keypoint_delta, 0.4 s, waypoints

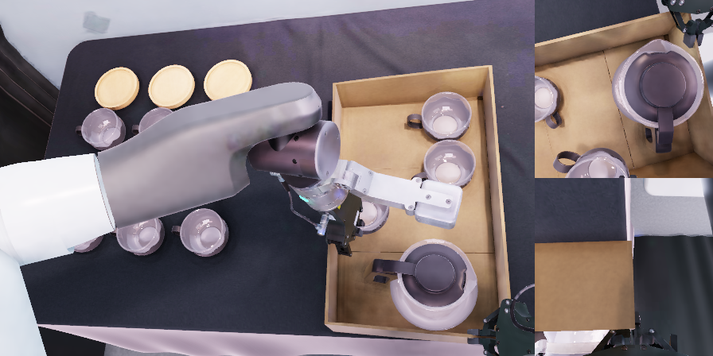R 83 792 77, -70 71 8, -12 0 -99, 3. L -64 755 227, 16 99 -6, -31 -1 -95, 5. Camera 875, -23 90 37, 97 25 0

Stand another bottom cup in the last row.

R500501500499498495501498504 L499490501504500506500500498
